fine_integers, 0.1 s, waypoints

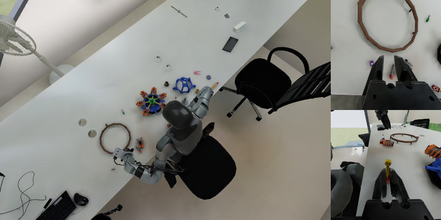R 103 -7 53, 12 95 -28, 99 -13 0, 5. L 167 341 84, 55 -6 -83, 32 -91 28, 22. Camera -76 196 1235, 23 -20 -95, -68 -74 -1
10306,-704,5321,-15240,-13377,-11426,524,16678,34091,8413,27852,5866,8194,2245

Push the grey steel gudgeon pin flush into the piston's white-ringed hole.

10228,-721,5311,-15189,-13401,-11358,0,13835,43749,4960,28886,13479,11053,2194
